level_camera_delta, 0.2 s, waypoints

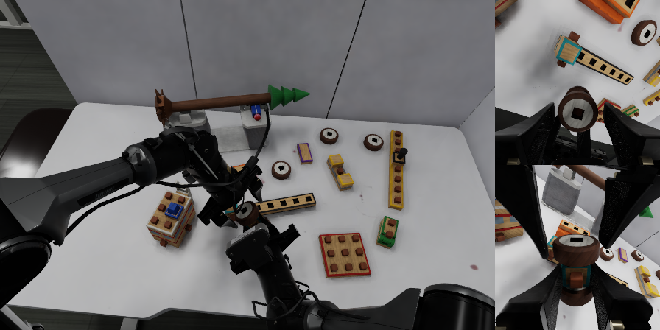R 15 599 269, -24 38 90, 83 -40 39, 31. L -6 569 287, 37 93 -2, 72 -28 64, 64. Camera 697, 0 82 57, 100 0 0

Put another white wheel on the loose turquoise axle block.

R496505493496493502469 L483476495500501500499
